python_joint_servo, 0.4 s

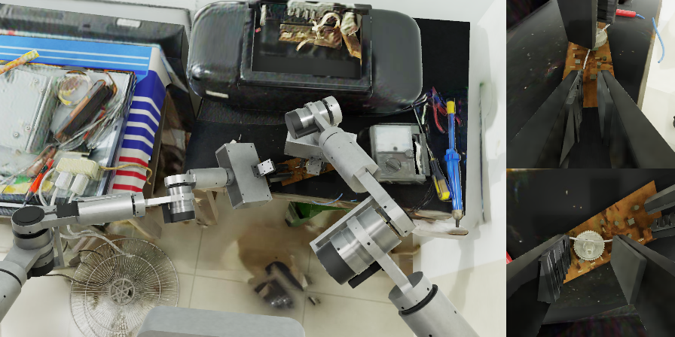R joints -126 -110 73 -48 24 -56 34, 513 -135 39, -1 0 -100, 11 99 0, 39. L joints -3 73 -13 -63 -44 21 -13, 488 -65 21, 31 -74 -60, -92 -39 0, 13. Camera 131 -26 1155, 30 3 -95, 9 -100 0
right.servo_j([-2.201, -1.913, 1.277, -0.832, 0.421, -0.981, 0.589])
right.gripper.move(0.039)
left.servo_j([-0.050, 1.266, -0.229, -1.097, -0.775, 0.365, -0.229])
left.gripper.move(0.013)

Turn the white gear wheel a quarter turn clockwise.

right.servo_j([-2.193, -1.915, 1.278, -0.854, 0.428, -0.969, 0.582])
right.gripper.move(0.028)
left.gripper.move(0.012)
